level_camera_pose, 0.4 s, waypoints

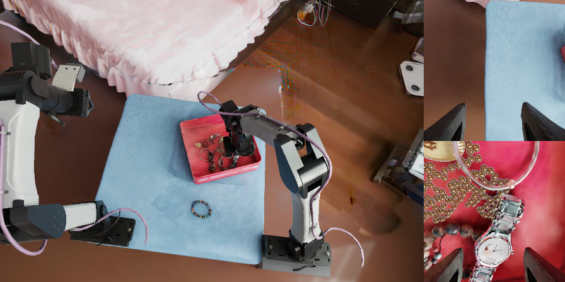R 113 877 401, 2 100 -3, 99 -2 12, 48. L -343 597 417, 6 88 47, 100 -2 -9, 45. Camera 908, 2 89 46, 100 -2 0
R528719350502600497599498512048 L414649354506588547600498491045

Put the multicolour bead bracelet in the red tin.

R524701344503600497596498527048
